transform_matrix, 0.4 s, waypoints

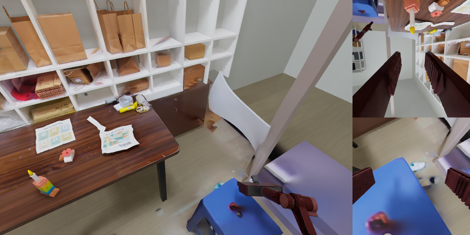R 609 -390 -154, 61 2 -79, -1 -100 -4, 92. L 413 600 214, 68 -69 -25, 71 70 0, 30. Base. Camera 182 1 692, 75 -1 -66, -1 -100 1
right matrix: 0.792 -0.014 0.611 0.609 -0.036 -0.999 0.024 -0.390 0.610 -0.041 -0.792 -0.154; gripper: 0.092
left matrix: -0.176 0.713 0.678 0.413 0.184 0.701 -0.689 0.600 -0.967 0.004 -0.255 0.214; gripper: 0.030
base: 0.000 0.000 0.000

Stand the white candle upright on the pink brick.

done
